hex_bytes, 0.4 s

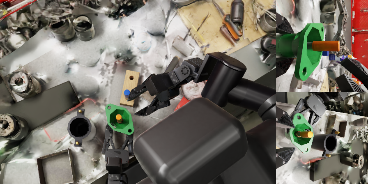R -9 1032 185, -65 70 -29, -44 -4 90, 44. L -62 1153 150, 6 26 96, 100 0 -6, 50. Camera 1203, 0 98 22, 100 0 0

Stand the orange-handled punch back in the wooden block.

94479E8F973E8D496D93A800800800800800800EE7
